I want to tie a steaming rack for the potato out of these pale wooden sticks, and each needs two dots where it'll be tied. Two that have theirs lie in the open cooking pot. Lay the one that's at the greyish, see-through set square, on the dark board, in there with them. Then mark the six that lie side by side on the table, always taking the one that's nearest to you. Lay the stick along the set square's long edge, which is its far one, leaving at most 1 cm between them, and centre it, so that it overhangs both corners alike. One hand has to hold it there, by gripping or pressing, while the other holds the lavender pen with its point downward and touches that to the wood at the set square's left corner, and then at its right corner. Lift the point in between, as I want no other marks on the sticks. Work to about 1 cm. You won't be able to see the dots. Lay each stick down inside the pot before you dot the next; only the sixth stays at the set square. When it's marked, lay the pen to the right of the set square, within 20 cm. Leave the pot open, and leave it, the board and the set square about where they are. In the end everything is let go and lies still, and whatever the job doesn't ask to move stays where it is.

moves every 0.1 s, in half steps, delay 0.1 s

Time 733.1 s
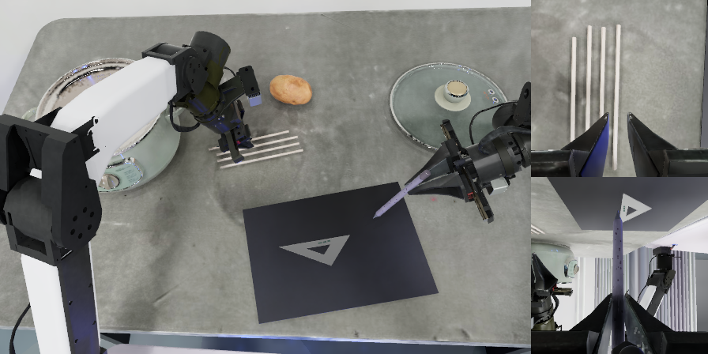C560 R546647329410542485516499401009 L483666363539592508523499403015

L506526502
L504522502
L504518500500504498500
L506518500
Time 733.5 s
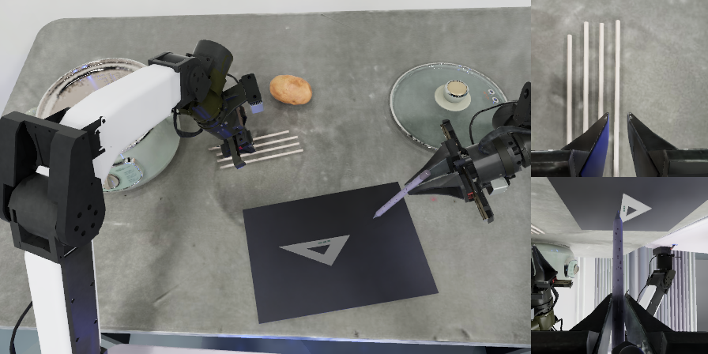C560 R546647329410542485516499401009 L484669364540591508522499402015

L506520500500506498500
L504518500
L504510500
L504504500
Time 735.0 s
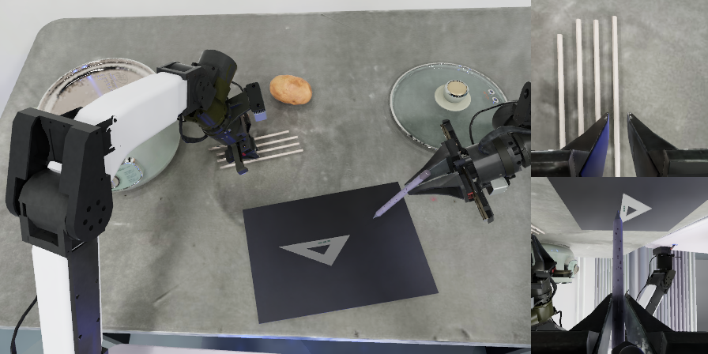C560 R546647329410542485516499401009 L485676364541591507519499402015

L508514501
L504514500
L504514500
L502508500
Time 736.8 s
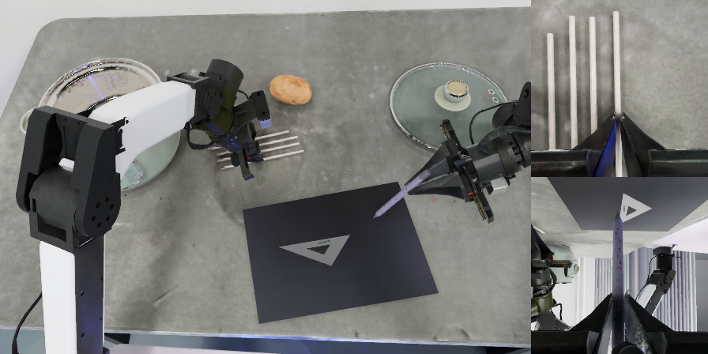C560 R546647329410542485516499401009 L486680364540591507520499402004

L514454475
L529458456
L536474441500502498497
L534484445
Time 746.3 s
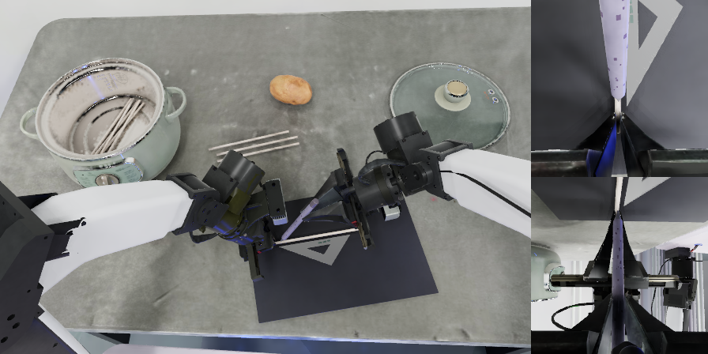C560 R505655323411543485516499401009 L492679319541591506514500401004

hold
R500502500
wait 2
R500504500
R500504500
hold
R500502498
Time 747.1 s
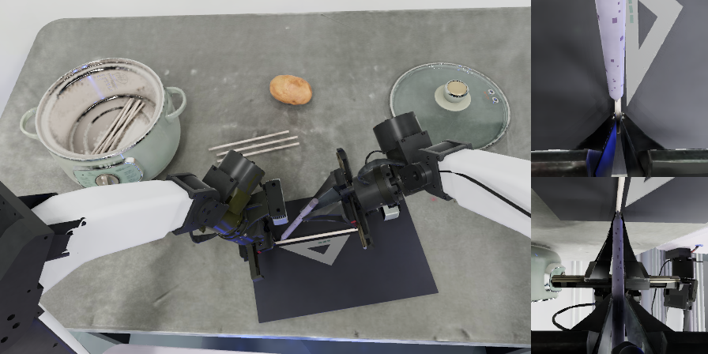C560 R505655323411543485516499401009 L492679319541591506514500401004

R500504498
hold
R500502500
R500504500
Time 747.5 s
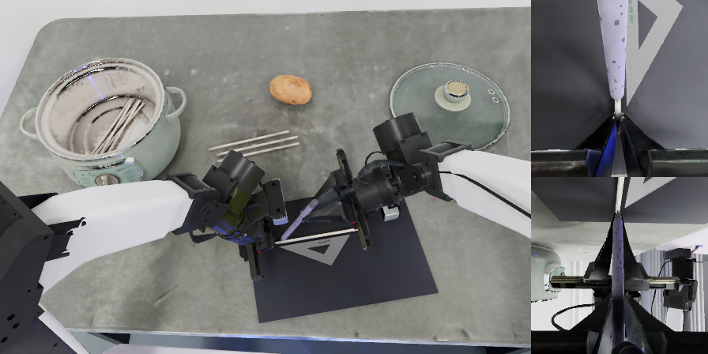C560 R505656323411543485516499401009 L492679319541591506514500401004

R500504500
hold
R500504500
R500504500
R502504500
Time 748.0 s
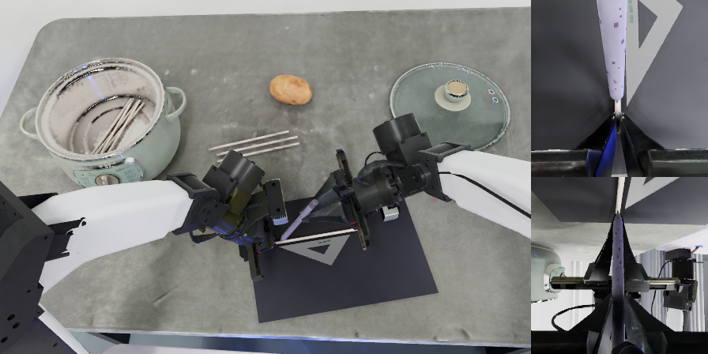C560 R505656323411542485516499401009 L492679319541591506514500401004

R502506500
R502504500
R502504500
R502504500
R502504500
R502504500
R502504500
hold
R500492500
R500482500
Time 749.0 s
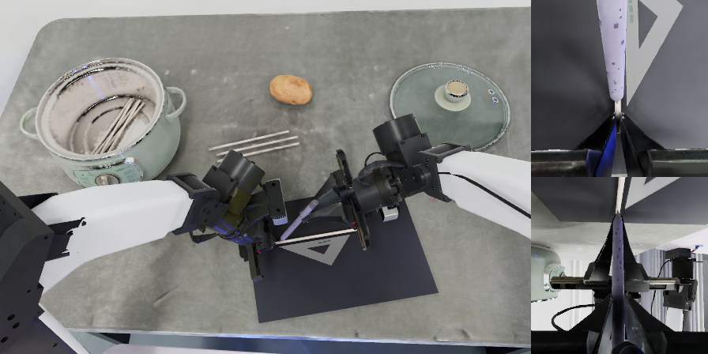C560 R505656323410542485516499401009 L492679319541591506514500401004

R506474502
R510468503
R537470507
R561476508502498506491
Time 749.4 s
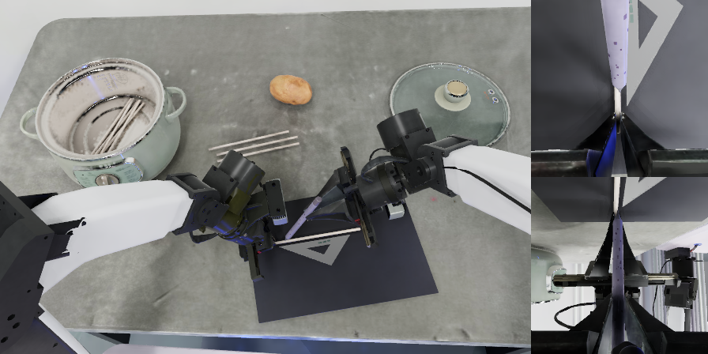C560 R508654324412545485515497401009 L492679319541591506514500401004

R558480504500496506492
R558484504502496506491
R560486504503494508491
R565486505503496508491
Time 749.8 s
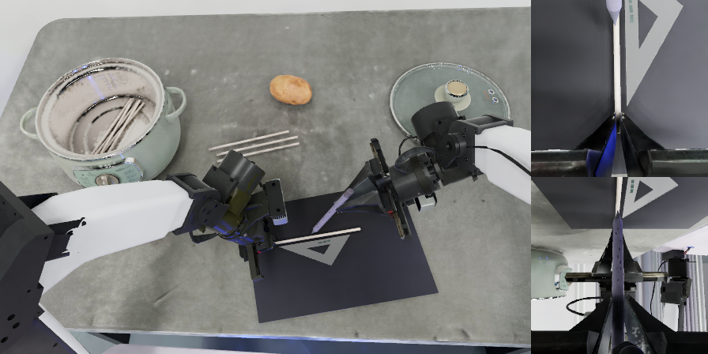C560 R522653326412545486515497401009 L492679319541591506514500401004

R538484499503496508491
R530486500502498506491
R530488504502498506491
R532492506502500506491
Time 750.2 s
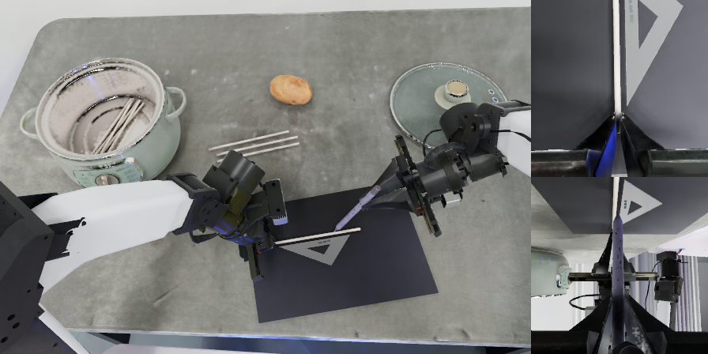C560 R531653327411544485515497401009 L492679319541591506514500401004

R524492502
R520492503
R512492503
R506496504
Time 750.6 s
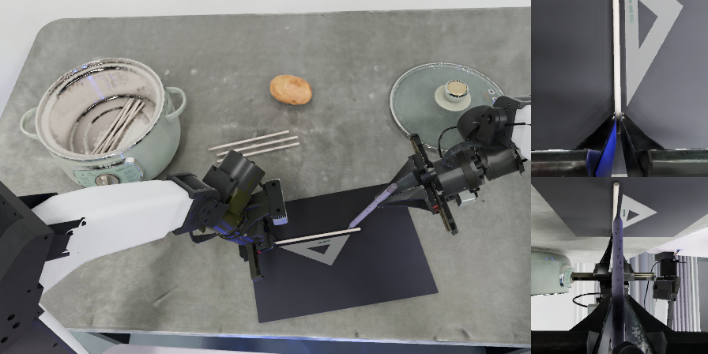C560 R536653327411543485516497401009 L492679319541591506514500401004

R504500504
R506504504
R504500502
R500498502
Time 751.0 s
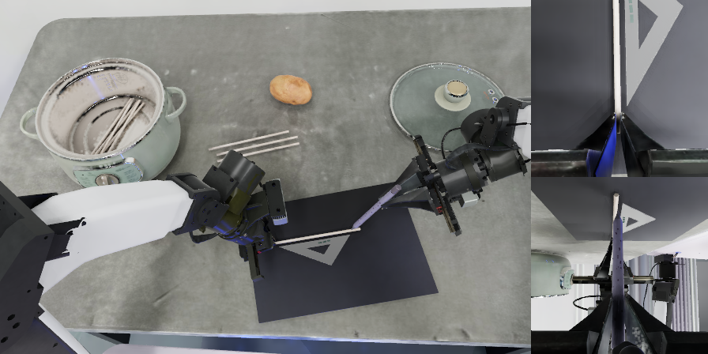C560 R537655327411543485516498401009 L492679319541591506514500401004

R498498502
R496498502
R496498502
R498496502
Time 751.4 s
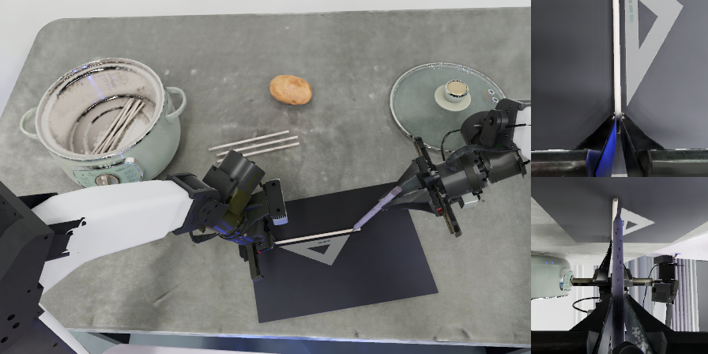C560 R537656327411543485516498401009 L492679319541591506514500401004

R496494502
R496492502
R496492502
R496492502
R496492502
R498492502
R498494502
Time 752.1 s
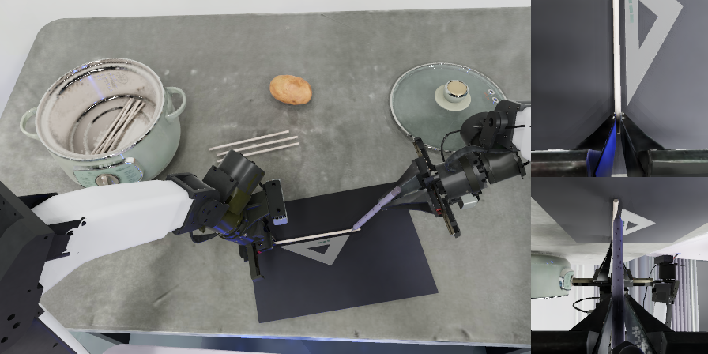C560 R537656327411542485516498401009 L492679319541591506514500401004

R498494502
R500496500
hold
hold
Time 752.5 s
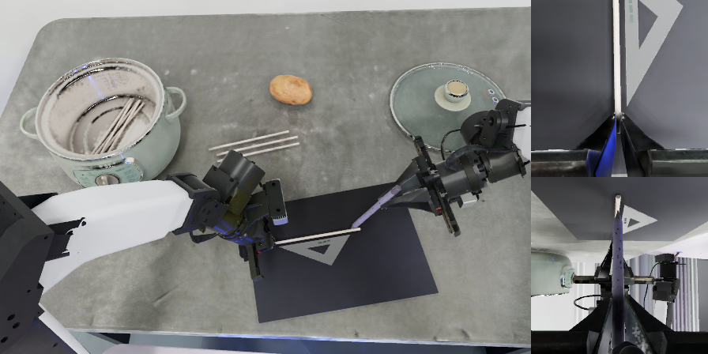C560 R537655327410542485516499401009 L492679319541591506514500401004

hold
R500500502
R500502502
hold
R500504502
R500504502
R500504502
hold
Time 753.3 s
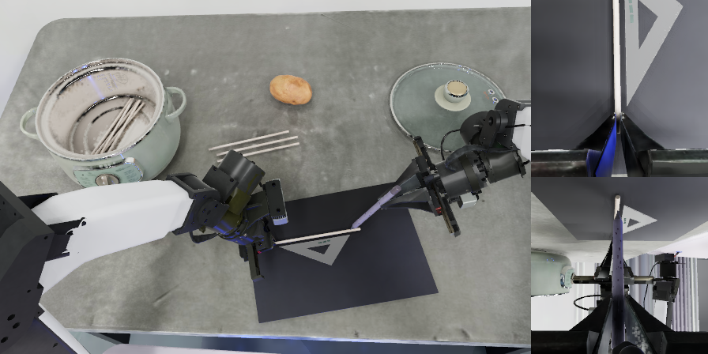C560 R536656327410542485516498401009 L492679319541591506514500401004

R500504500
hold
R500504500
hold
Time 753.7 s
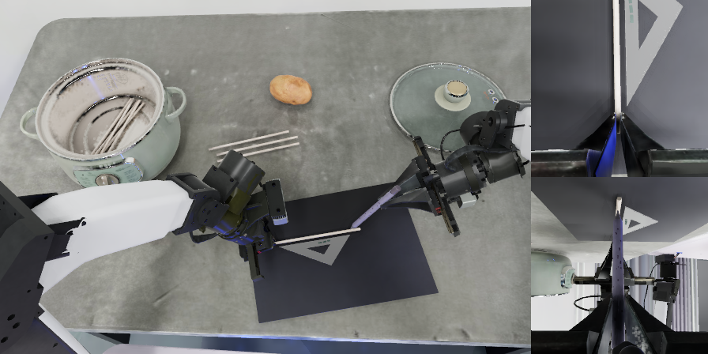C560 R537656328410542485516499401009 L492679319541591506514500401004

hold
R500504498
R500504498
hold
R500504500
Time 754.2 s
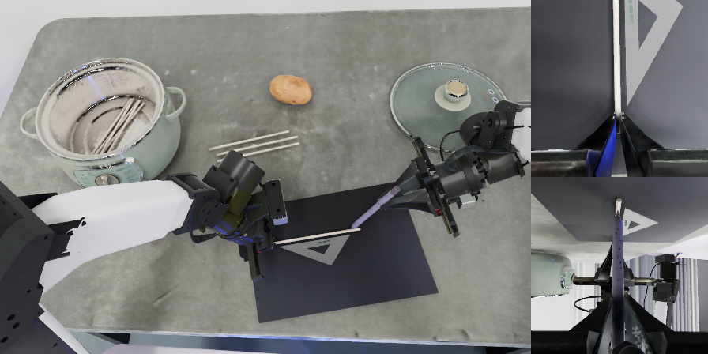C560 R536656328410542485516499401009 L492679319541591506514500401004

R500504500
R500504500
R502504500
R502504500
R502504500
R502504500
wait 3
R500494498
R500484500
R510472501
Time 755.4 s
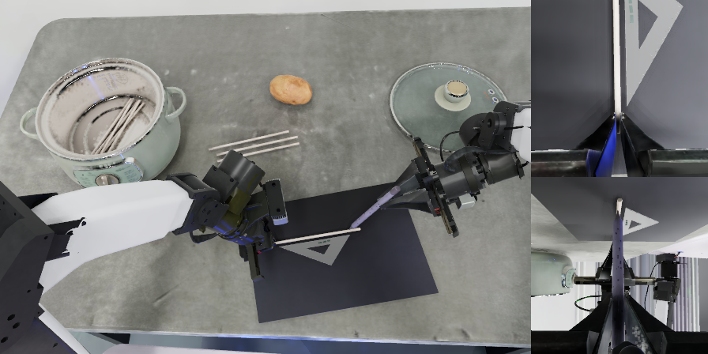C560 R537656328411542485516499401009 L492679319541591506514500401004

R516462501
R530454502 L498490500
R540452503 L498480500
R536466501 L484460501500496500497
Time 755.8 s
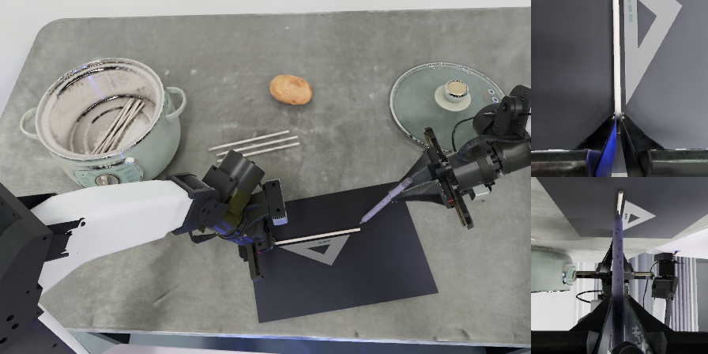C560 R543650329411543486516500401009 L492678319541591505514500401004

R522480498 L472444504500492500497
R508488497 L459438509500490500497
R500490500 L451442510498490502497
R498490500 L449444510498492502497
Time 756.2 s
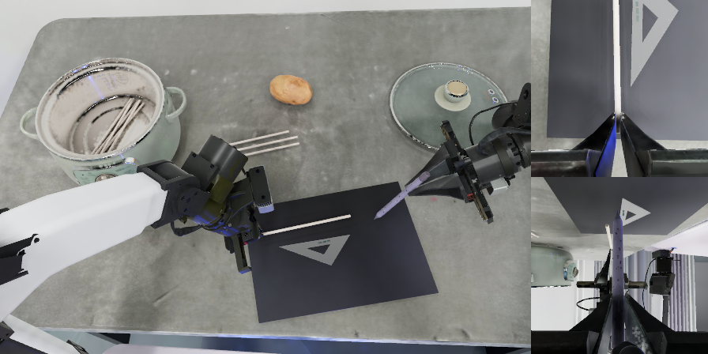C560 R546648329411543485516499401009 L485667321541591509521500402004

R498490500 L449446514498488502497
R498492500 L447448518498480500497
R498492500 L447450518498476500497
R498492500 L445450518498478502497
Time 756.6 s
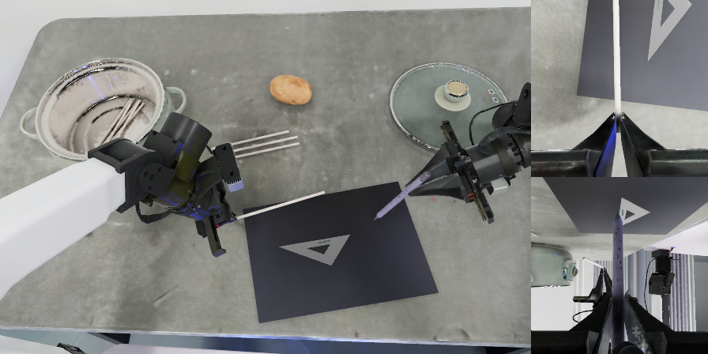C560 R546648329411543485516498401009 L475657324539591512532499405004

R496492502 L443450522500478502497
R498494502 L441452522500478502497
L463470513500488502497
L461474515498488502497
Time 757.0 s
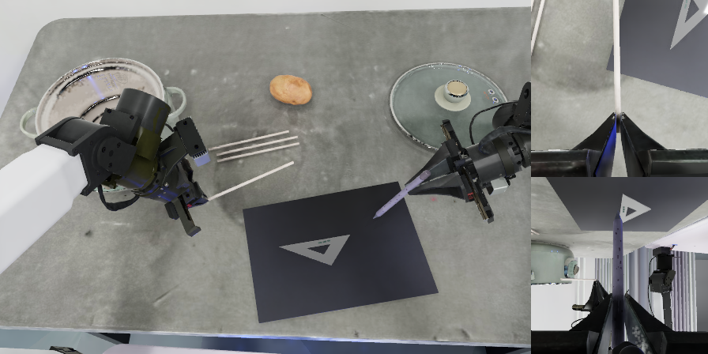C560 R546647329410542485516498401009 L465649328537592517544499410004

L448470524498484502497
L438462531500482500497
L463476517500490500497
L463480517500488500497
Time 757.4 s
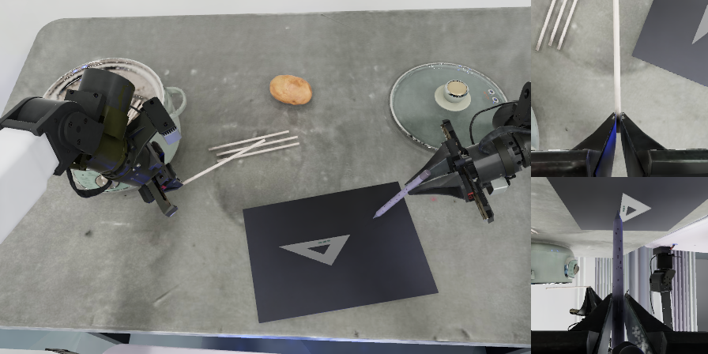C560 R546647329410542485516499401009 L456644332534592520554499416004

L450478526500482502497
L442476532502478502497
L440482532500476502497
L434484535498474502497
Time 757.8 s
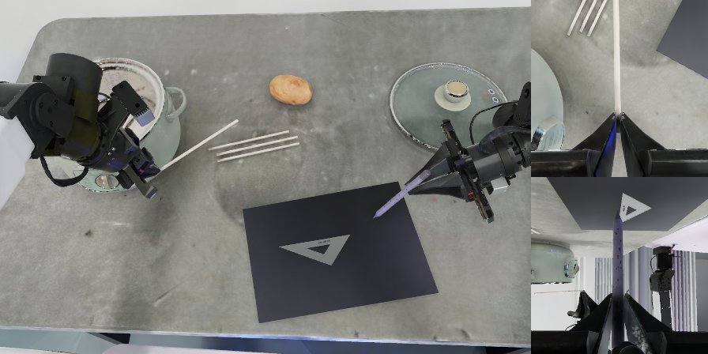C560 R546647329410542485516499401009 L446641338531592524565499424004

L436486533498474502497
L436488533500474502497
L434492537500474502497
L433492539500474504497
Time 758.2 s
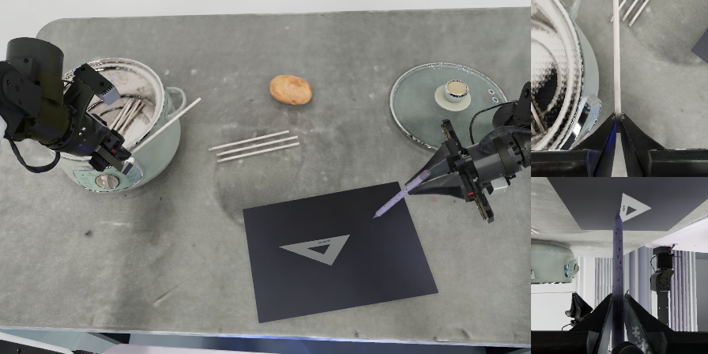C560 R546647329410542485516499401009 L433639345526592529577498436004

L433494539498472504497
L433496539498470502497
L444498532498472502497
L444500530500470502497
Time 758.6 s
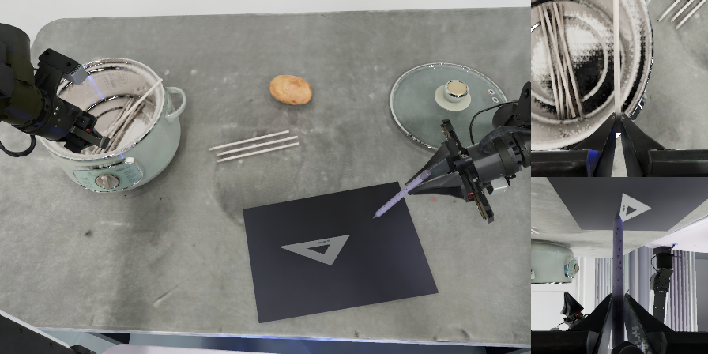C560 R546647329410542485516499401009 L421639352519593531587499451004

L440500534500464504497
L437516539489474509497
L440530536477488512497
L459528517479496510497
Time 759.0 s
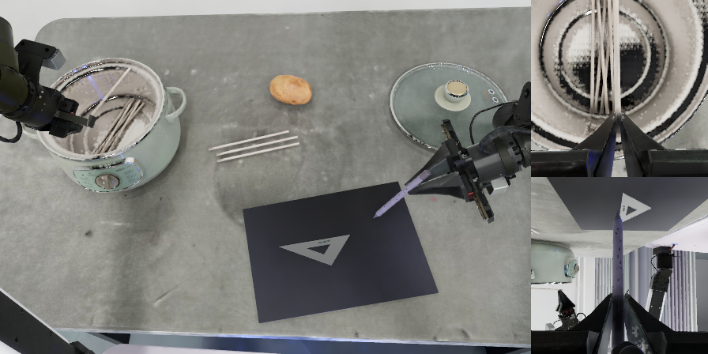C560 R546647329410542485516499401009 L410642360511596527594499465004

L482538499479500510497
L494542498479502510497
L498550498477502510497
L498532496484500507497
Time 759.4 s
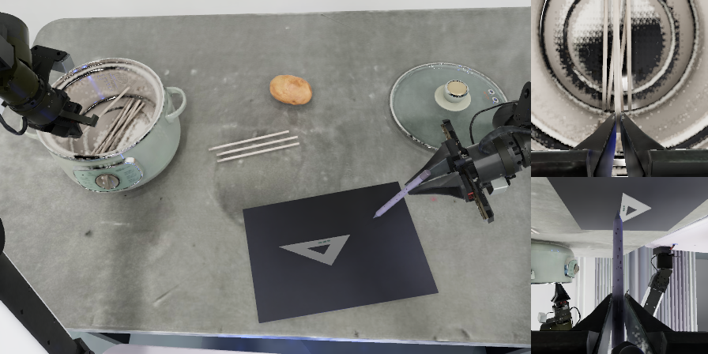C560 R546647329410542485516499401009 L409651360506599513593499464004

L496522496490500507497
L496522500492498507497
L496524500490498505497
L496520500492500505497
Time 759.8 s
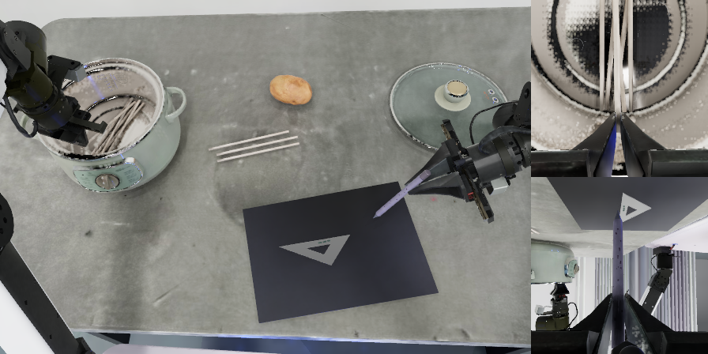C560 R546647329410542485516499401009 L409655360504600508594499465004

L496518498492500505497
L498516496492500505497
L498518496492500505497
L498518496492500505497
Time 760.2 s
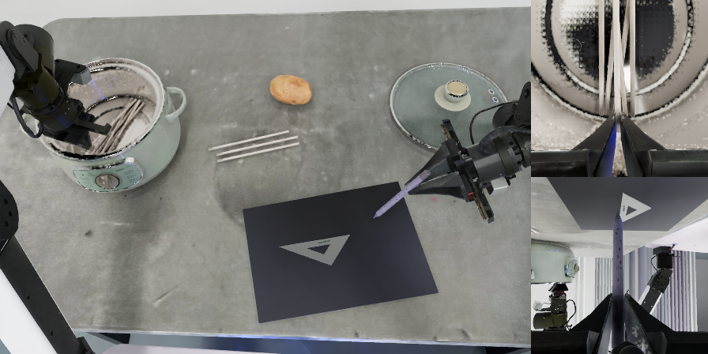C560 R546647329410542485516499401009 L408658360503600504593499464004

L498514498494500504497
L498506498
L498502498
L498502498
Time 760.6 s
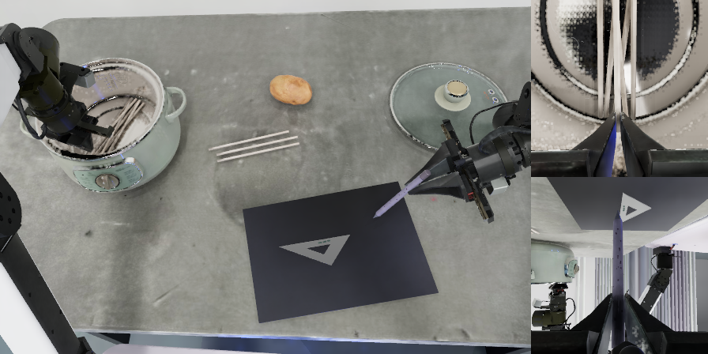C560 R546647329410542485516499401009 L408660360502600503593499464004

L496502498
L496502498
L498502498
hold
hold
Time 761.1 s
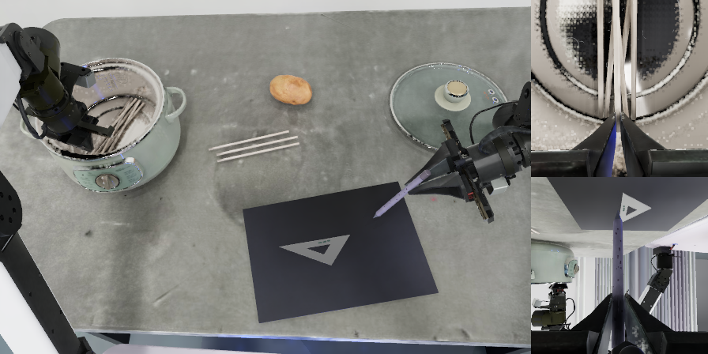C560 R546647329410542485516499401009 L408660360501600502593499464004

hold
hold
hold
hold
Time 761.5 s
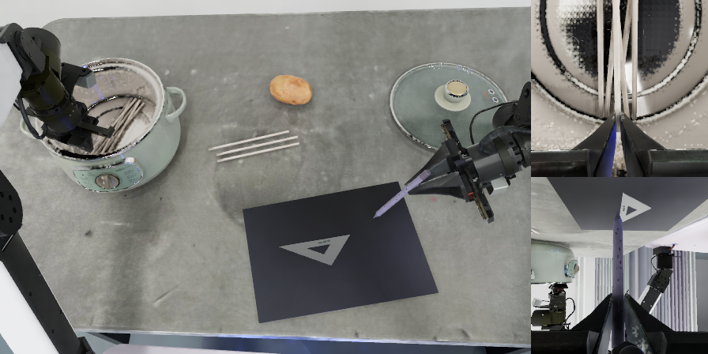C560 R546647329410542485516499401009 L408660360501600502593500464004

hold
hold
L500500500500500500514
L500500500500500500512
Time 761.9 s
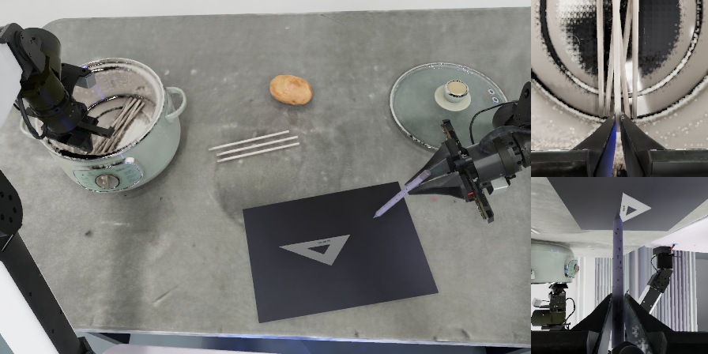C560 R546647329410542485516499401009 L408660359501600501594500465007

L500500502502500498508
hold
hold
hold
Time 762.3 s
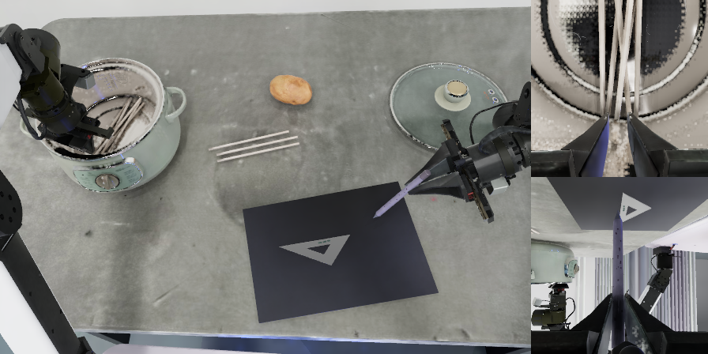C560 R546647329410542485516499401009 L408660360501600501594500465015

L502470502508500497500
L502440502516500495500
L504410500525504490500
L506400498533508486500
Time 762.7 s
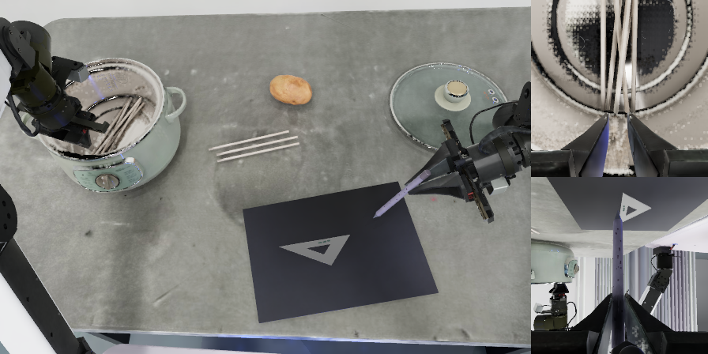C560 R546647329410542485516499401009 L408651360504599511594500465015

L534428500529512486500
L562458504523514490500
L569480507516514493500
L567486511512520493500
